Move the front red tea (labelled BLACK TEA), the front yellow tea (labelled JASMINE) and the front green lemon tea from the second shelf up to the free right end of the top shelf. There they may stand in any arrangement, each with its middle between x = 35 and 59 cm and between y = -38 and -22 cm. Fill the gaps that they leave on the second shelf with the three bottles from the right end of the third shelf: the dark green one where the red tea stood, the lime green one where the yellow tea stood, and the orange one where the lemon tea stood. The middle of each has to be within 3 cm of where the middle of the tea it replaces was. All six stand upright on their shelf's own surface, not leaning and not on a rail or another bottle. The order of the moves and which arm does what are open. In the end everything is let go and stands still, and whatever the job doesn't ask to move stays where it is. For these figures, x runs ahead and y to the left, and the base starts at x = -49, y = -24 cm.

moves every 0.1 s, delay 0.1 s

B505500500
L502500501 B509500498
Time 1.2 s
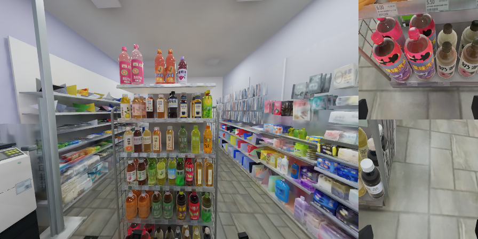C505 R589692369507562578599484503089e582661218 L443689372491559580599516500090e451661220 E500505

L503500501 B514500496
L502500501 B518500496
B519500496
B520500495
B520500495
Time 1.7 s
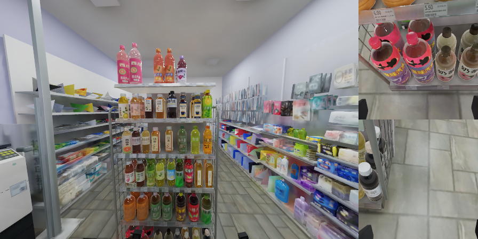C506 R587694373505562578599484506089e584663221 L441690371488559580599516502090e454663220 E500505

B520500495
B520500496
B519500496
B519499495
B519499495
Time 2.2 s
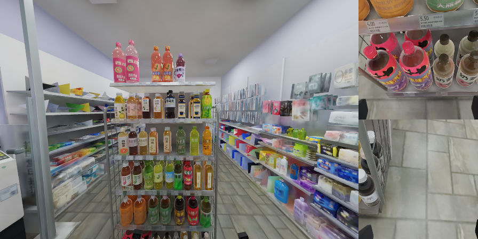C505 R585697372507562578599484504089e579666221 L439693375490559580599516500090e448666223 E500505

B519499495
B520499495
B515499497
B510499498
B506499499
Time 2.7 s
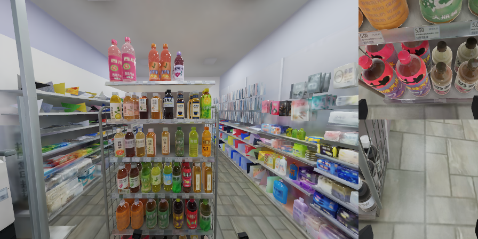C505 R587694368506562578599484504089e582663217 L442690370490559580599516501090e451663217 E500505

hold
hold
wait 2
R500489501502500500500 L500493500502501499500
R500477501505499501500 L501485500504501499500
R498463502508499502500 L502476500507502498500
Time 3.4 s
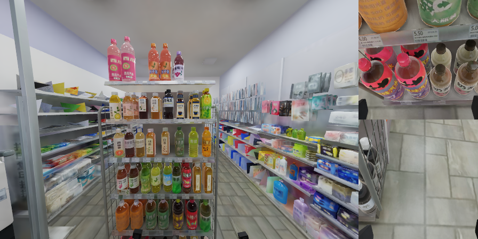C505 R585686369507561579599484503089e579657217 L441683372492558581599515499090e448657219 E500505

R499457501509499502500 L501471500509502498500
R495449501511499502500 L503465499510503497500
R490442502512498503500 L506462499511503497500
R487435502514498503500 L510456500513504497500
R486430502515498504500 L511454500514504497500
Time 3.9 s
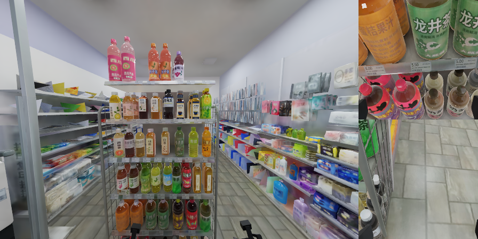C505 R583658371503544590599487503089e578657216 L444665373499542591599511496090e448657216 E500505

R484428502515498504500 L513452499514504496500
R483428502515498504500 L513452499514503496500
R482428503515499504500 L514452500513504496500
R481424504515499504500 L516453500513504496500
R480424504515498503500 L516452500513504496500
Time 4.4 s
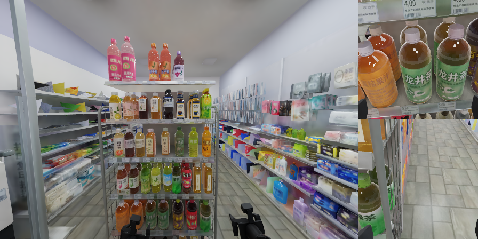C505 R576625371499521598600492502089e575657219 L450641373507520598599507492090e448657214 E500505

R477426504515498503500 L517452500513503496500
R476427503514498503500 L520453501512504496500
R474427503514498504500 L522452501513504496500
R472426502514498504500 L524451501513504497500
R472427502514499503500 L524451501512503497500
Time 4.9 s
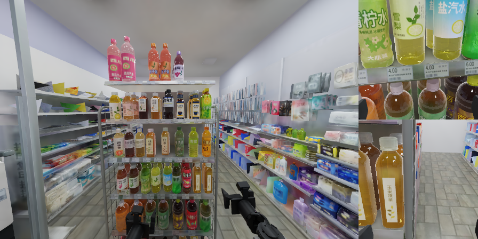C505 R565594373495500600600495505089e569657230 L458622373513500599599503487090e451658216 E500505

R470428502513499503500 L526452501512503497500
R469428502513499503500 L526451501512503496500
R469428502512499503500e491487546 L525452501510503497500
R469428502511499502500e494484549 L525453502509502497500
R471430502509498501500 L524453501508502498500
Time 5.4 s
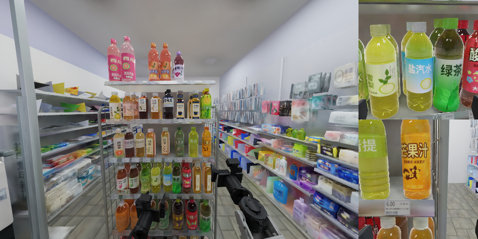C505 R547557374493478597600499507089e560651251 L473598373519481596598501481090e457658224 E500505

R474431502507499501500 L524454501507501498500
R473431501506500502500 L523454501506501499500
R468431501506499502500e486469555 L523454501505501499500e503496528
R469431501505499502500e489465555 L522454501505501499500e500496529
R471431502504499500500e490460555 L522454501504501499500
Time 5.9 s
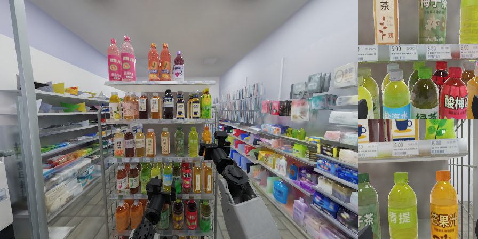C505 R536530374493469595600500507089e554641272 L484579373520472594598500479090e462657233 E500505

R473432502504500500500e485458552 L519458501503500499500
R470432500504499501500e483455549 L519460500503500499500
R470441498504498501500e485459541 L519466500503501499500e501494525
R475450499e489463534 L515472500e496494523
R484463499 L509479501
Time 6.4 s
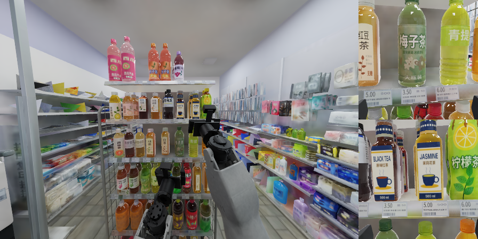C505 R524501375493464593600501507089e550624292 L496561373522468592597499477090e465654246 E500505

R488474500 L505484501
R491484500e505484514 L506488500
R491489501e511487513 L507491499e494497509
R495493500 L503494500e492498507
R503496501 L500496500
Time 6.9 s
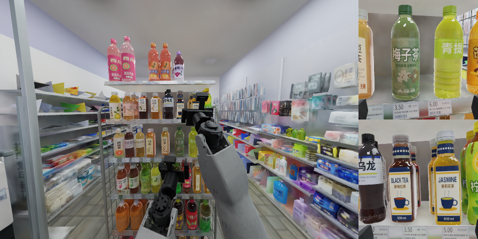C505 R518494375492464593600501509089e549616299 L498556374521468592597499478090e465652251 E500505

L497499500
hold
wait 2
R486494521499501500495 L500492522500495500500
R471486542498502499495 L501484544500491500500
R464481549498501499492e491460525 L502478553500490500495
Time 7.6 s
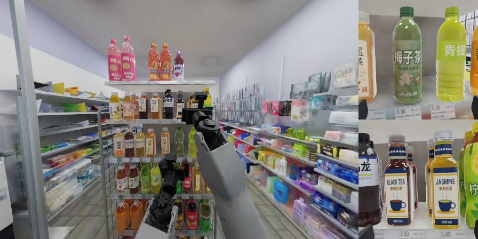C505 R516493384495467594600500506084e549611303 L497554381515468594599500485090e465650257 E500505

R464477540499500500495e496459525 L505475547500492499495e509476548
R476481531499500500491 L504483537500494499494e499480538
R488487529499502500494 L504489532
R493493523e510479512 L498495525499498501500
R494497517499500500500e517482512 L499499521
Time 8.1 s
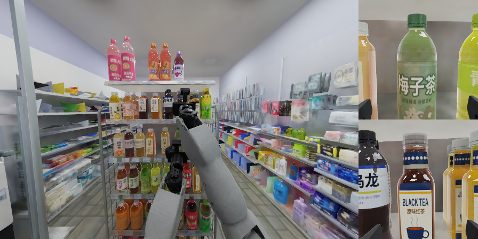C505 R505487399495469595600501505073e547598310 L499547398507468595600499493082e468641274 E500505

R498497513 L501499515e492492513
R506494510499501500500 L501500512498500500500e489493511
R501497505e509492505 L500498506
R498498501e508494504 L497499503
R499497499
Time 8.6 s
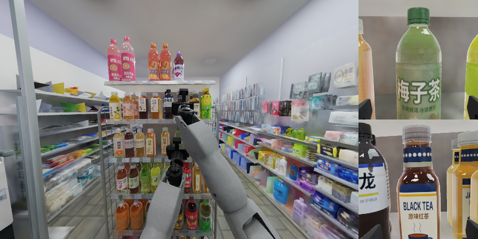C505 R503487404495472596600501506073e551593313 L499546403506470595600500493082e466638279 E500505

R501498499
R500498499
R500498499
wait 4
R502500511500498500500 L501500510
R504500522500496500500 L503500521
R505501537 L503499531
R503501546e515476511 L503496535
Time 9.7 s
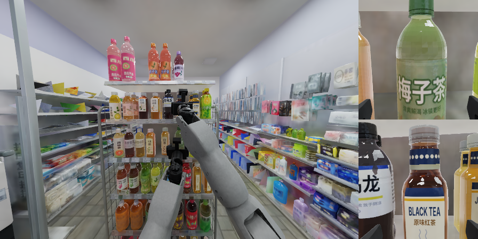C505 R503486409491470595600500509073e554590315 L499548409506472596600500494082e466636281 E500505

R497500546e510472511 L503495535e495481524
R497497541 L503496534e493480523
R500496529 L502495525
R497498519 L498496519
R495499509 L499496510
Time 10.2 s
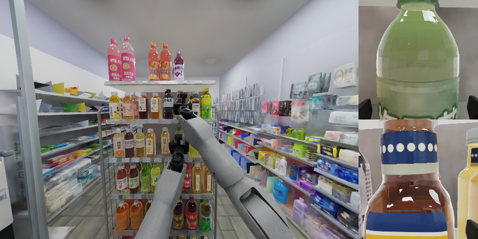C505 R504487429492471595600500509073e557580319 L500547424506471596600499494082e466629291 E500505

R495499504e504493502 L501498505
R497500501500499500460e507494502 L501499502501500500460e492497504
R499499501500499500460 L501498501501500500460e490497504
R504499502500501500460 L500497501501500501460
R502499501500501500460 L499498501500501500460
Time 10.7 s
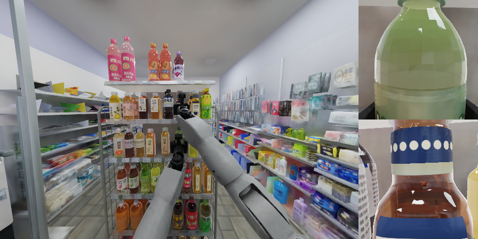C505 R501487430490471595599500510043e558578319 L501548426506471596600499494064e464627292 E500505

R501499500500500500460 L500498500500500500460
R501499500500500500460 L500498500500500500460
hold
L500498500
hold
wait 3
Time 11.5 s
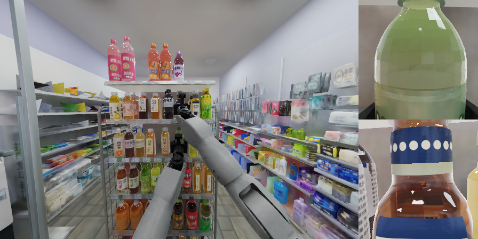C505 R502487430490471595599500510043e558578319 L501548426506472596600499493063e463627292 E500505

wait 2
R500496494504500500490 L500496494504500500490
R500494489508500500490 L500493489508500501490
R500493480514501501490 L501493481514500501490
R500492474517500501490 L500492475517500500490
R498493469519499501490 L501492472519501500490
R499493469519499500490 L501493472519501500490
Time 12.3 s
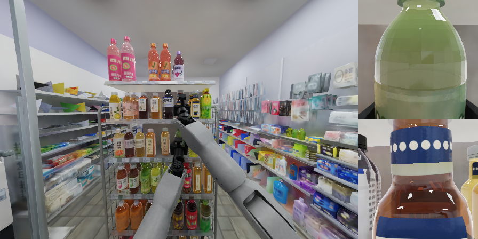C505 R502485424491455589600498509043e562583318 L501546420506456589600501494063e461631289 E500505

R500490472516500501490 L501488474517500500490
R501485475513499501490 L500484476514500500490
R500481476509499501490 L499479476509500499490
R499477472507499501490 L500475474507501499490
R499477465504499501490 L502476466504501499490
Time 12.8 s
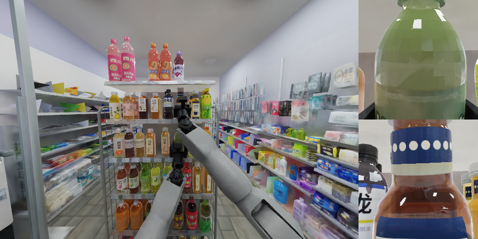C505 R502482413491439579600496509043e567589316 L500543410506439579600503494063e457635283 E500505

R499480460 L502480461
R500481454501499501490 L502482455501500500490
R501481453499499501490 L501483453499500500490
R504472458497500501490 L501473459499500499490
R507462464497500502490 L500462466500500498490
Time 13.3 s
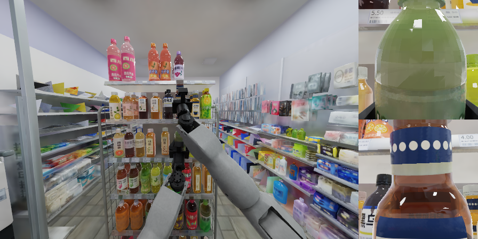C505 R502476395490443582599495509043e568587317 L501536392507442581600503494063e456637280 E500505

R515445475497500503490 L501448479
R518432480498499502490 L502435484502500498490
R525424487499500502490 L502425488504499498490
R532421491499501502490e496443513 L502420489505499498490
R535424495498502502490 L504422490505499498490
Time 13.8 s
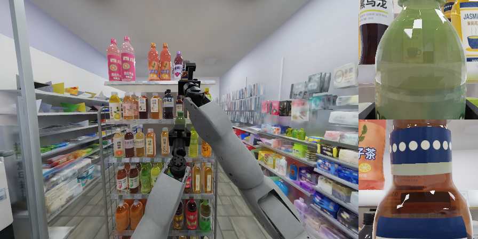C505 R513450392493451587600497507043e566571321 L502512388505444583600503496063e461629290 E500505

R534427496498501502490 L504426492505499498490
R531432496499500501490 L504433493504498498490
R530436497498500501490e512441501 L504438494504498498490
R526447500497501501490 L503448495503499498490
R525455502497502501490 L503457496503500499490e501468521
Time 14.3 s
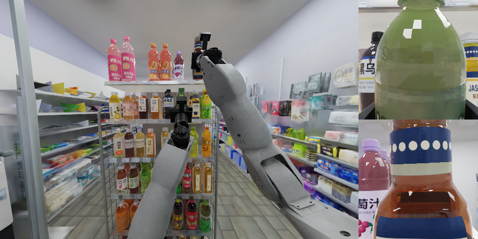C505 R527425394494458591600498506043e568549323 L503486388501442582600501499063e468614304 E500505

R519465504497501501490 L502468500e495474517
R510473506496500500490e510465495 L502474503503499500490
R503483502e509477496 L499483501
R504487495 L499490497
R503491493503500502490 L499494495
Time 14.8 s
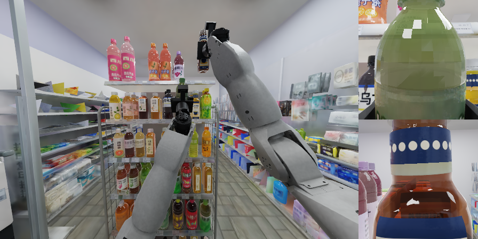C505 R534415398496466594600499504043e571533321 L504476390500442581600501500063e468604310 E500505

R498493494503499501490 L499494495
R498493494 L500494495
R499494495 L500495495
R499495496 L500496496
R499497498 L500497497
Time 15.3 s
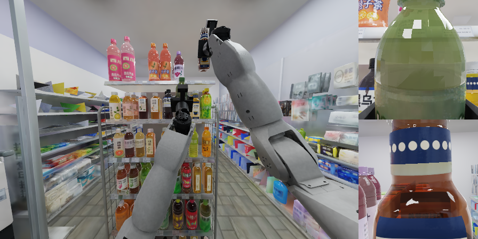C505 R534414397496464593600499504042e572533321 L503475390500441581600500501063e468604310 E500505

R499498498
R500498498
hold
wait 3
R500501512499500500490 L500500510501500500490
R500502523498500500490 L500500519504500500490
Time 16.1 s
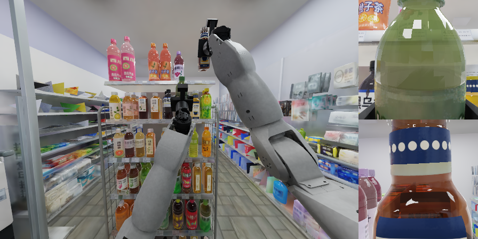C505 R534413397495463593600499505042e571532321 L503474389500440580600500500063e468603310 E500505

R500504542496501500490 L499502532503500500490
R499507555495501500490 L500505541502500501490
R497507561495500500490e494473494 L499507542e490487507
R497508561496500499490e489469492 L498506539e490486508
R500504553497500500490 L497508531498500500490
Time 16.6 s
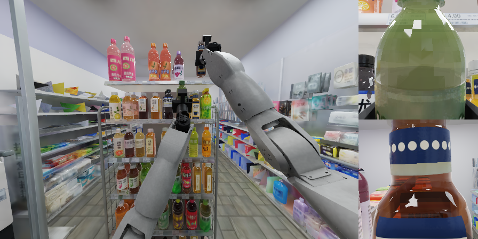C505 R533417424494470595600499506042e568524319 L504476406500436577600500500063e467600312 E500505

R502503546 L495511525
R499504536 L499513522492500499490
R494506529499500499490 L502514523487500500490
R494507520 L502509523482501500490e504484507
R495507512 L501503520482501499490e504478509
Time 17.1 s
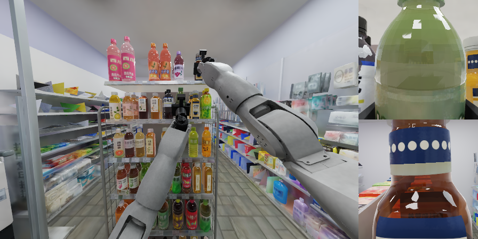C505 R535421442496472596600500504042e562514316 L503483417500447585600500501063e466596314 E500505

R496505503 L499499518483500499490
R498506500 L499502518484500500490
R499506500 L501505513489500500490
R501508502 L503505507494500500490
R503507502499501500536 L502503503497500499515e492495502
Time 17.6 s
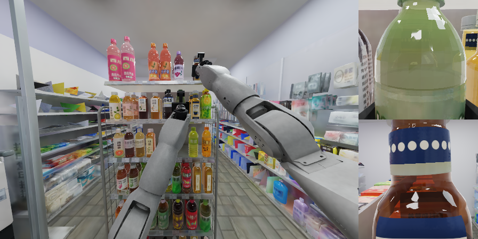C505 R533424443495471596600499505042e560514316 L503485425500470595600500501063e469588317 E500505

R502504501500501500536 L500503502498500499515e488496503
R502504501499500500532 L501501501499501501514
R501510505497500500512 L497508504
R503514508496500500500 L499513506497500501500
R502515508496501500500 L501514507497500501500
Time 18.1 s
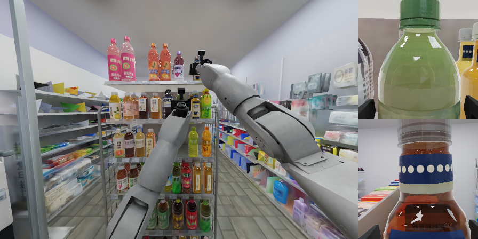C505 R533421441495468595600500505077e561515316 L503481423499468595600499501076e467586318 E500505

R502512507 L501511505
R501507504 L501507503
R499506503 L501504502
R499503502 L500502502
hold
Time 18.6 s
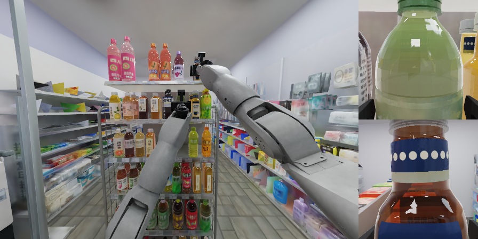C505 R534423442496470595600500504077e561515317 L503484424499470595600499501076e467587318 E500505

hold
R499499499
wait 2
R500499491 L501500491
R500499483 L501500483
R501500467 L500500478
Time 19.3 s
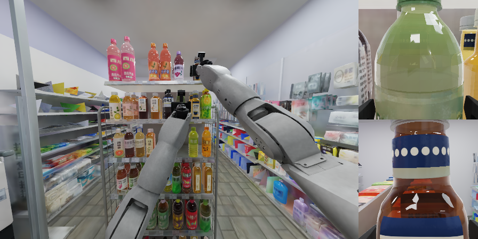C505 R532423439496471596600499504077e563519318 L503484422499471596600500501076e466588318 E500505

R507503456 L500500479
R509506444 L499502478e489508498
R508507437 L499503477e487508497
R505516438502499500500 L498511468502500500500
R503523441504499500500 L496519461503499500500
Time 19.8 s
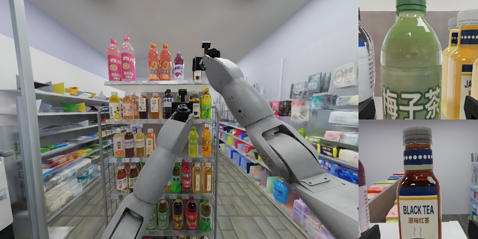C505 R535423415496471596600500504077e572533321 L504485412500470596600500500076e463593315 E500505

R501541457503500500500 L502537462503500500500
R500553470502501500500e521555501 L507549468502501500500
R496564484e520557498 L510559479
R496567492500502499500 L513563487500501500500e490544470
R494568498500503500500 L520566494500502500500e494541470
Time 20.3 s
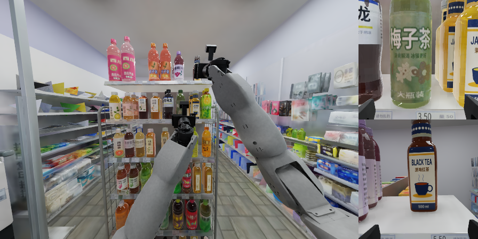C505 R534446396497466594600500503077e580560322 L508507397501467594600500499077e460613304 E500505

R489570501499503500500 L522567498499502500500
R485569502499503499500 L523564501498502500500
R487566502499503500500 L525561501498503500500
R491554503499502500496 L521551501498502499505e509525475
R494545504499502500500e490538488 L515543502498501499505e511521478
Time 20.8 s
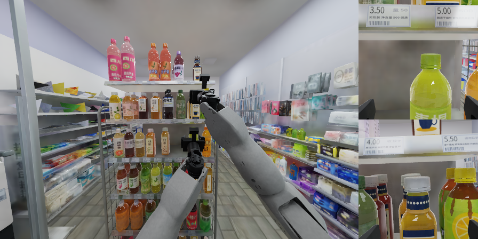C505 R528474396501467594600500499076e580581318 L520534396506468595600500494077e459627293 E500505

R498531508499502500500e488527492 L508529505
R497521509498501501500 L509519505
R495512511 L504507506500500500500
R499503511499500501500 L500502506
R501500511 L500499506
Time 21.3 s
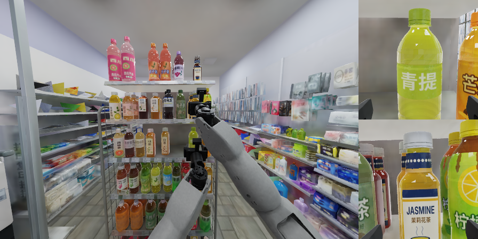C505 R528487402504470595600500496073e577591315 L523547399506471595600500494081e461632287 E500505

R500498510499500500500 L500497506500500500500
R499497505e491500501 L499496503
R499497501e492502500 L500496501
R498499499 L500497500
L500497500
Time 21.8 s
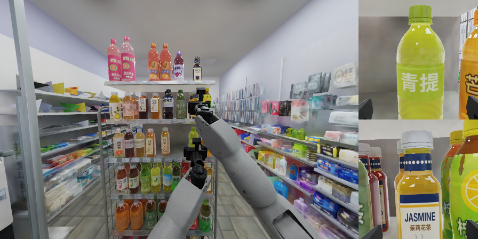C505 R528485404504470595600500496073e576590315 L523547400506471595600500494081e461631288 E500505

L500497500
L500497499
L500498500
hold
hold
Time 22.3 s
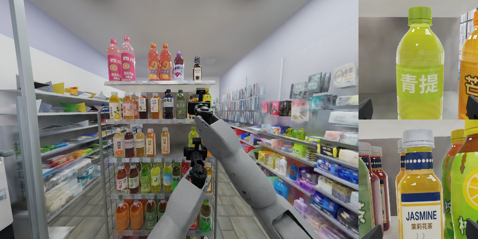C505 R527486404504470595600500496073e575590315 L523546400506471595600500494081e461631288 E500505

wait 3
R499499511 L501500510
R498499522500501500500 L501500521
R499499528 L501499530
R500496526 L501497532
R500494523e492490504 L502498531
R500494522e491491504 L502498529
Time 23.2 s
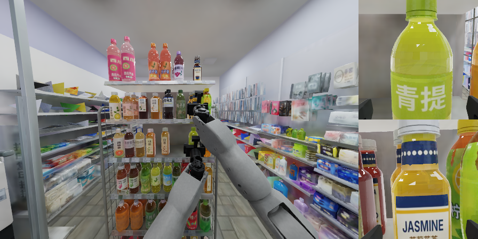C505 R528487416505471596600499495073e575587317 L524546413506471595600500494081e463626293 E500505

R498498519 L502498523
R499497516 L501498517
R500495509 L501499510
R501495504 L501500505
R500496501501500500460 L501500502500500499460
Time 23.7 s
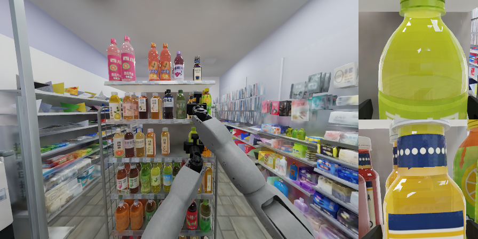C505 R528487422505471596600500495073e573585318 L524546421506471595600500494081e465622297 E500505

R500496501501500500460 L501500501500501499460
R500496501501500500460 L501499501500500500460e494497503
R500496500501500500460 L500500501500500500460e494497503
R499496500500500500460 L501498500500501500460
R499497500500500500460 L500499499500501500460
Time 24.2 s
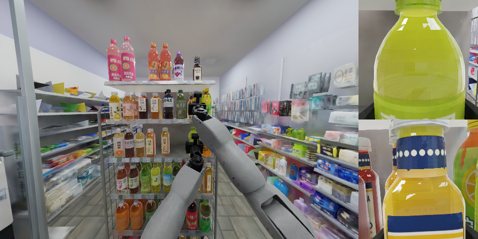C505 R528487423505471596600500495057e573584318 L525546421506471596600500494064e465621298 E500505

R499496500
R500496499
R500497499
R500498499
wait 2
R499496495504500500490 L500497496504500500490
R499494491508500500490 L501494492508500500490
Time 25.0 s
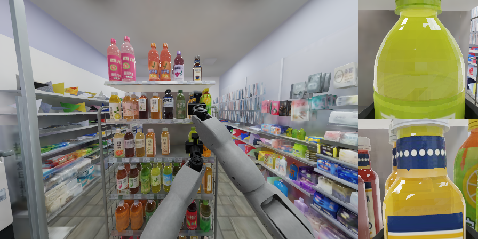C505 R528487423505472596600500495057e573585318 L525546421506471595600500493063e464621298 E500505

R500492485514500501490 L500492486513500500490
R502491481517500501490 L499491483517499500490
R506493480518501501490 L499492481519499500490
R507494480519501500490 L498492481519499500490
R506491480517501500490 L497489484515499500490
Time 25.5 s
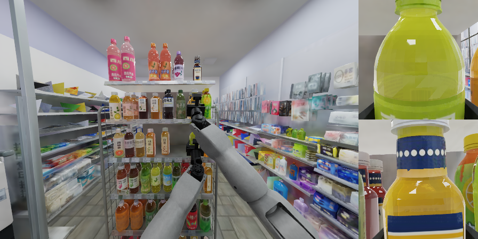C505 R525485417504450587600501496057e576589316 L526545415507450586600502493063e460624295 E500505

R505488481514501500490e504508496 L496485485513499500490
R505482480509501501490e500504498 L496480483510499500490
R503479477506500501490 L497476479508499499490
R501479469503499501490 L498475470505500499490
R503480463 L500475463503500499490
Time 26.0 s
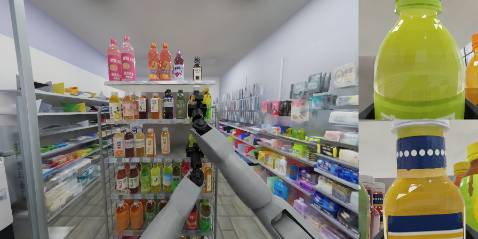C505 R526481409504439579600501495057e579593314 L525542408507440579600503494063e457626293 E500505

R505481457501500501490 L499477457502500499490
R506483456499501501490e494508497 L498479455500499499490
R506477461497501501490e487501501 L498471460500500499490e505508491
R504469465497500501490 L498463466500500499490e511503497
R497454474496498501490 L497448477
